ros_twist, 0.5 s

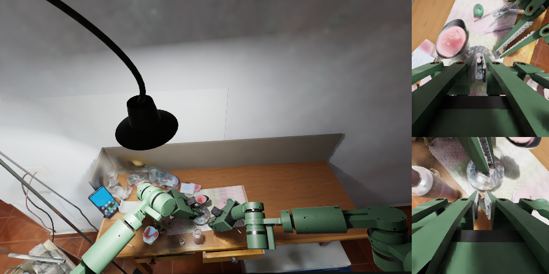R 456 -17 46, 24 35 -91, 82 -58 0, 11. L 495 34 61, 21 -45 -87, -91 -42 0, 9. Base. Camera 111 -1 903, 71 0 -70, -1 -100 -1

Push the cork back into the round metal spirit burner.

right_twist: {linear: {x: 0.004, y: 0.002, z: 0.007}, angular: {x: 0.00, y: 0.00, z: 0.00}}
right_gripper: {position: 0.001}
left_twist: {linear: {x: 0.000, y: 0.000, z: 0.000}, angular: {x: 0.00, y: 0.00, z: 0.00}}
left_gripper: {position: 0.000}
cmd_vel: {linear: {x: 0.000, y: 0.000}, angular: {z: 0.000}}
